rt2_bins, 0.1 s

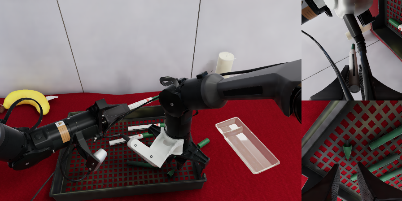R 306 -67 44, -2 -1 -100, 70 71 -2, 23. L 376 54 171, 52 -84 -16, 28 34 -89, 13. Camera -16 6 570, 73 -4 -69, -8 -100 -3

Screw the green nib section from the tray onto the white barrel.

0 128 128 128 128 128 128 195 128 128 128 128 128 128 255
